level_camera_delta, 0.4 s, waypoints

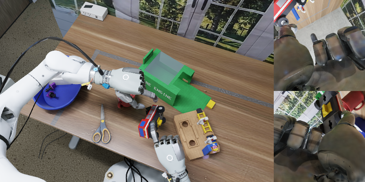R 78 853 269, -4 44 90, 13 89 -43, 67, tips -66 -124 235, -63 -207 236, -23 -142 136, -2 -144 133, 17 -151 126. L 41 761 345, 58 81 -5, 81 -56 19, 40, tips -81 139 220, -80 188 221, -45 148 126, -24 150 123, -4 157 116. Camera 1034, 0 89 46, 100 0 0

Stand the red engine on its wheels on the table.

R498484498485500533457t500500500i500500500 L462523483481480479519t497493501i496509501l500500500
